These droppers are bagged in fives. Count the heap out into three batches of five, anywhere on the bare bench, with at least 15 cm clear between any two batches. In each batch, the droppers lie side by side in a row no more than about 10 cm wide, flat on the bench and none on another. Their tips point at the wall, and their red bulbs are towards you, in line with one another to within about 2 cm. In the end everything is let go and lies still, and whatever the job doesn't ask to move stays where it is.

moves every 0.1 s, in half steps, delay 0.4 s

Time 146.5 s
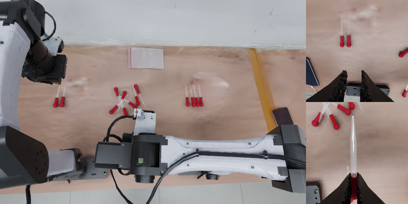C571 R507654272499592539600501500009 L442640313494600499600506503022

R522450496514492497500 L509502515505502488500
R522456500512494499500 L509500515507502491500
R520458502512494499500 L505500513505502494500
R518460500512494499500 L501500510
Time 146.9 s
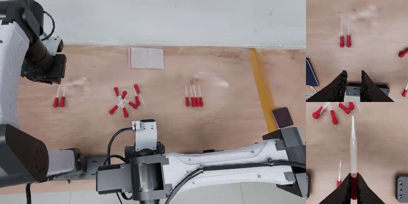C571 R509650267500589546599495509009 L442640313496600499600504503022

R516458500510494499500 L499500510
R516458500510494499500 L497500510
R516462502510496499500 L497500506
R513468507508498499500 L498500504
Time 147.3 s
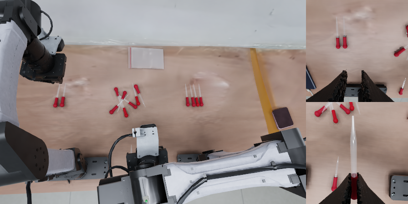C571 R511648265500587549599492513009 L443640314500600499600500502022

R513472511508500501500
R511474513506500501500
R511474513506500501500
R509474511506500501500
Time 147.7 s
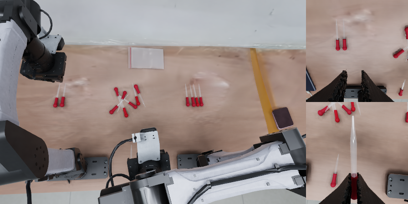C571 R511646263500586550598492516009 L443640315500600501600500502022

R509478511
R507484509
R506490505
R502494502
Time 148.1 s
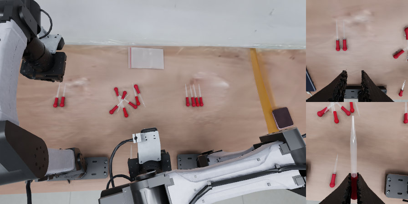C571 R512645264500586552598491515009 L443640315500600501600500502022

hold
hold
hold
R493518491484502502500
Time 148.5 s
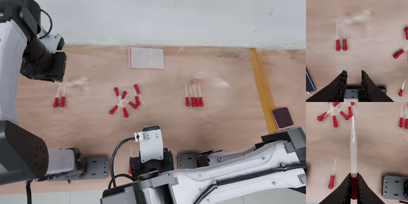C571 R513643265500585553598491515009 L443640315500600501600500502022

R487536485468506503500
R473556469451506503500
R461574450443504503500
R454588437438502502500
R452596433436500500500
R458600440434502498500
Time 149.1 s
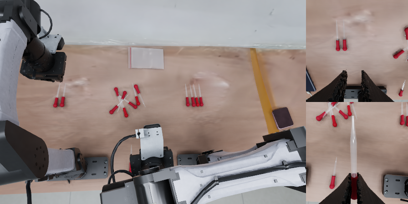C571 R512644266501589546599494511009 L443640315500600501600500502022

R463598444432500499500
R472594453443500503500
R478592458453500504500
R480590462467500505500
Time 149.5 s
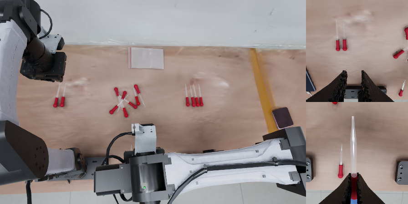C571 R508654261502597523600497506009 L443640315500600501600500502022

R477588466475502506500
R480580474482500504500
R482574476485500505500
R484554478487500505500
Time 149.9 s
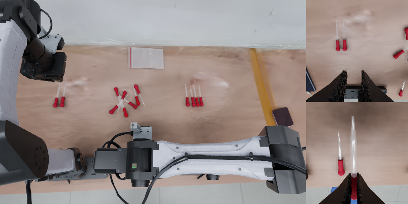C571 R507665258503600504600497502008 L443640315500600501600500502022

R488540481488500503500
R490528481488500503500
R494526481488500501500
R498526482488500499500
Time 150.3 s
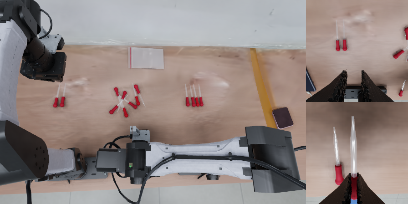C571 R506674257502600502600498501008 L443640315500600501600500502022

R500526482488500499500
R500530484490500497500
R497526488492498499500
R495524491
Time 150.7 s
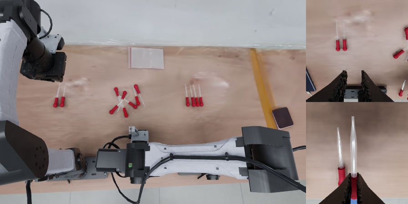C571 R504674256500600501600500501008 L443640315500600501600500502022

R496522496
R498516496498500502510 L508502499500500500495
R498512498498500500510 L516504500500500500495
R498494500500500500507 L530508499
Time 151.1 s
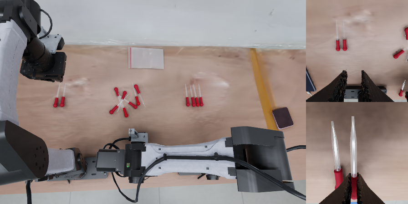C571 R505679255502600497600498501008 L443640315500600501600500502022

R500478502 L544512498
R503456508 L555514497
R505434515 L557514497
R513420531 L557512497504494500500
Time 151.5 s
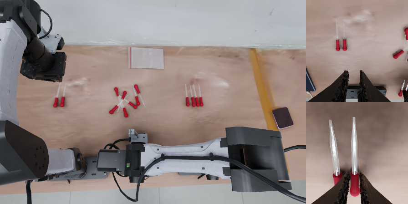C571 R504680254501600496600499501017 L444640315500600501600500502018

R528416545 L557512497504494500500
R549434559500494500500 L557512497504494500500
R560452564500490498500 L555510497506494501500
R564468568500488496506 L555510497504494500500
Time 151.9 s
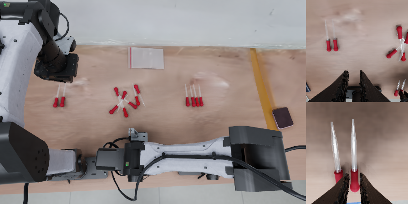C571 R504675256501600496600499499017 L452642315500600499600500500018

R568482567500484496506 L555510495504494500500
R572490563501484494500 L555510497504494500500
R571490561503482494500 L555514497504494500500
R566486563502482496500 L555516497502494500500
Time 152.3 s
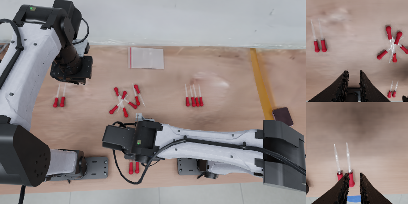C571 R509668268498600496600502495020 L461644315500600499600500500018

R566486565502482498500 L555518497502494500500
R566484565502482496500 L555520497
R566480563502480496500 L555522497500494500500
R563468560504480496500 L555524497498494502500
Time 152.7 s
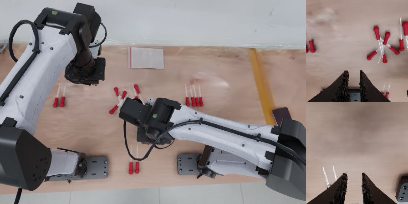C571 R518668279499600496600500495023 L470645315500600501600500500018

R556454562504480498500 L555524497
R550440563506480499500 L554522499
R548434563506480499500 L556518501
R551436557505482494500 L556514505504494498500
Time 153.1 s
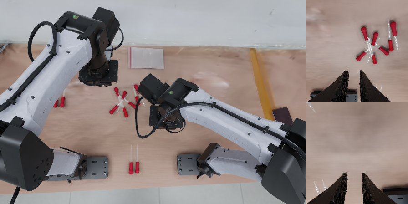C571 R528667290500600495600500494023 L479647315501600501600499501018

R553440553501482492500 L560510508504496498500
R555442554499482492500 L559508510506496499500
R554446549499484492500 L559506510506496499500
R541458532499484492500 L543504508504496498500
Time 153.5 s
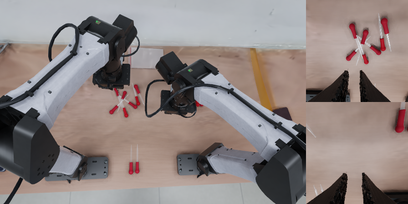C571 R534659301497600498600503496023 L487650313499600498600501501018

R536464522499484492500 L537502510504496498500
R532468519497486492500 L531502509504496498500
R532466523499490492500 L533502507
R530468523501492494500 L530502505
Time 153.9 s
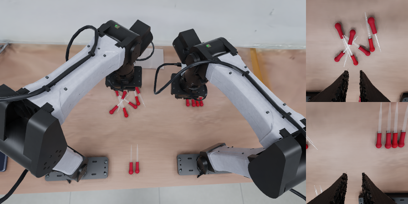C571 R540651311497600499600503498023 L495652313499600499600501501018

R527474515501490494500 L525500506
R523478510499492494500 L522500506
R521480510499492494500 L520500506
R519480512499492494500 L518500504
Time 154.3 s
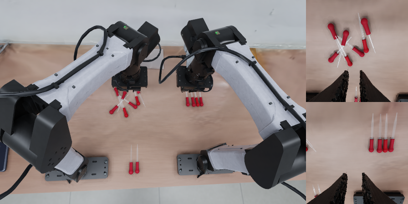C571 R543648315497600499600503500023 L498653314499600499600501502018

R521478512501492494500 L518500504
R519478512501492494500 L520500506
R519480510501494494500 L520500506
R516484506501494494500 L516500506
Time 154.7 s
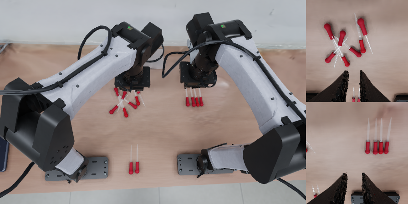C571 R545646317497600498600503501023 L500653314499600499600501503018

R514488501499494494500 L514500503
R512488501499494494500 L512498505
R512488501501494494500 L512498503
R512488501501494494500 L512498503
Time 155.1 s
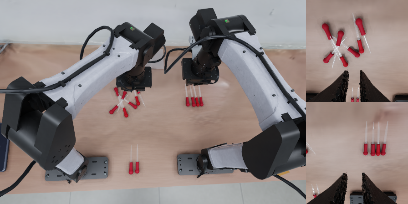C571 R546645318497600499600503501023 L501653314499600499600501503018

R510490501501496494500 L510498503
R508494501 L506500505
R504498500
hold
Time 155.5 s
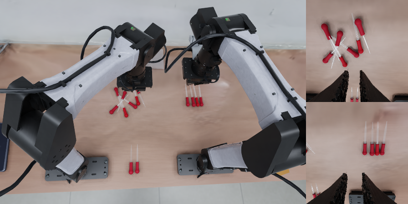C571 R547644319498600498600502503023 L501653314500600500600500503018

hold
hold
hold
hold
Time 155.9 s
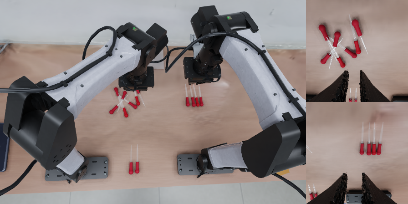C571 R548643318500600498600500504023 L502653314500600500600500503018

L498516500500492500500
L498532502502484500500
L496554500500478500500
L492572495498476502500
L492578497498474502500
L494578501500472502500
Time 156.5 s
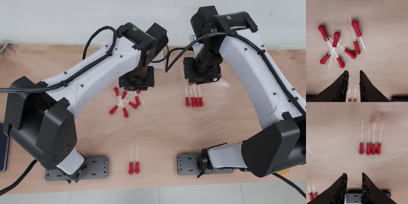C571 R548643318501600498600500504023 L503653315501600502600498505018

L496576504502472500500
L494576503502472500500
L492570501500478500500
L492566499500486502500
